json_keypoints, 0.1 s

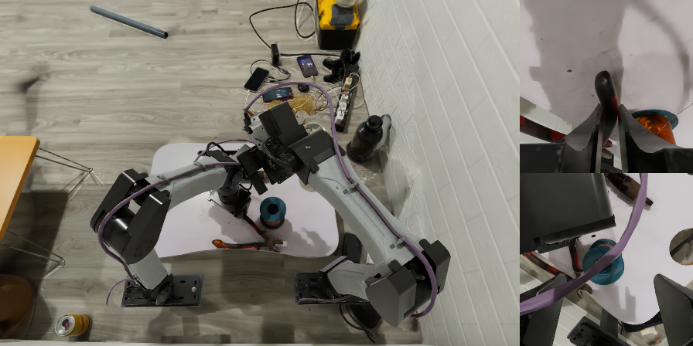R 247 -65 209, 39 35 -85, 60 -80 -6, 86. L 208 20 32, -1 3 -100, 80 -60 -3, 14. Camera -82 -45 864, 45 1 -89, -1 -100 -2
{"right": {"points": [200.2, -106.9, 311.1, 215.8, -22.3, 212.0, 279.0, -107.4, 206.2]}, "left": {"points": [209.5, 16.9, 152.2, 221.7, 10.3, 31.7, 194.4, 30.7, 32.7]}}

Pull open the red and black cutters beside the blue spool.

{"right": {"points": [209.7, -104.3, 318.7, 237.3, -18.4, 223.2, 300.0, -105.0, 223.3]}, "left": {"points": [210.9, 7.9, 141.7, 218.9, 2.6, 21.6, 202.8, 14.5, 21.7]}}
